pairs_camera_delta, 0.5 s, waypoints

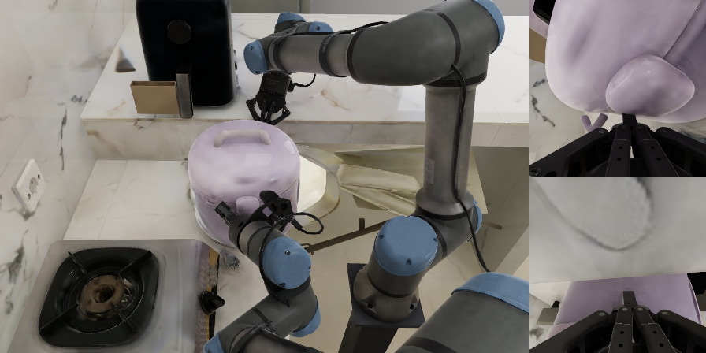R -8 -117 1166, -26 95 16, 95 28 -12, 0. L -89 87 969, -42 -20 89, 61 66 44, 1. Camera 761, 0 -69 -73

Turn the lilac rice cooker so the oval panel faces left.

R: position x=-2 y=-1 z=-4 rotation rx=-0.1 ry=+0.0 rz=+0.0 grip=+1 | L: position x=+4 y=-10 z=-4 rotation rx=+0.4 ry=-0.2 rz=+0.1 grip=-1
